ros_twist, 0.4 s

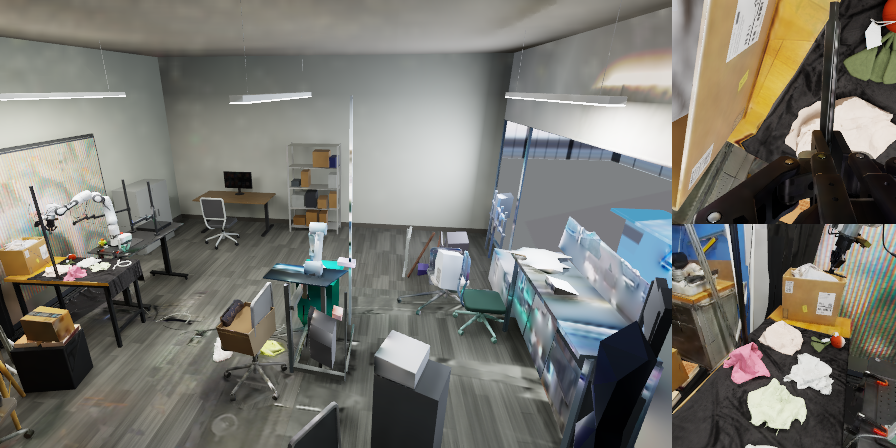R 522 -358 391, 24 -4 -97, -59 79 -18, 10. Camera 3613 3814 1968, -91 -23 -34, -24 97 0

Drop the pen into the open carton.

twist: {linear: {x: 0.113, y: -0.229, z: 0.034}, angular: {x: 0.28, y: -0.53, z: -0.22}}
gripper: {position: 0.000}
